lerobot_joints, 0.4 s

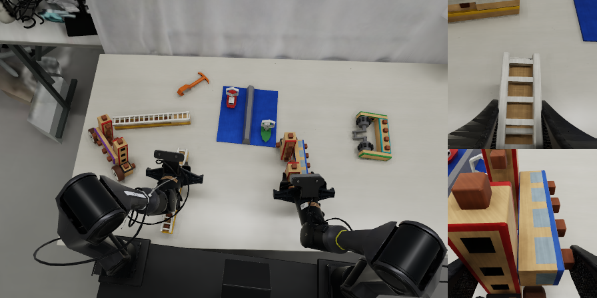R joints 55 94 -14 59 -47 -19, 267 -166 93, 83 8 -55, 13 -99 6, 74. L joints -41 97 -18 -52 -34 17, 277 189 55, 70 -2 -71, -3 -100 0, 31. Camera -38 35 950, 39 3 -92, 11 -99 2
{"right_j1.pos": 54.9, "right_j2.pos": 94.0, "right_j3.pos": -13.7, "right_j4.pos": 58.5, "right_j5.pos": -47.4, "right_j6.pos": -18.5, "right_grip.pos": 75, "left_j1.pos": -41.4, "left_j2.pos": 97.4, "left_j3.pos": -17.6, "left_j4.pos": -52.5, "left_j5.pos": -33.9, "left_j6.pos": 16.7, "left_grip.pos": 31}

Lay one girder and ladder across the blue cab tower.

{"right_j1.pos": 61.9, "right_j2.pos": 99.9, "right_j3.pos": -16.7, "right_j4.pos": 66.2, "right_j5.pos": -54.4, "right_j6.pos": -12.2, "right_grip.pos": 34, "left_j1.pos": -41.4, "left_j2.pos": 97.4, "left_j3.pos": -17.6, "left_j4.pos": -52.5, "left_j5.pos": -33.9, "left_j6.pos": 16.6, "left_grip.pos": 0}
